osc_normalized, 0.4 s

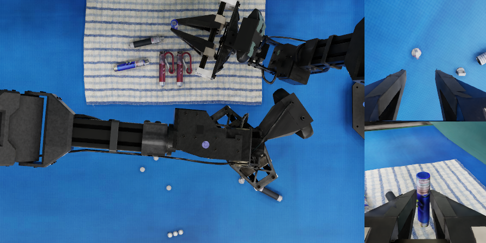R 159 -16 65, 34 94 -3, 94 -34 1, 12. L -78 -136 59, -9 -16 -98, -83 -54 16, 28. Camera -20 -14 860, 0 -1 -100, -2 -100 1

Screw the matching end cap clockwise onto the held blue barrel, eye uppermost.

[-0.001, 0.001, -0.001, 0.001, 0.000, 0.002, 1.00, 0.011, -0.009, -0.103, 0.000, 0.000, 0.000, 0.04]
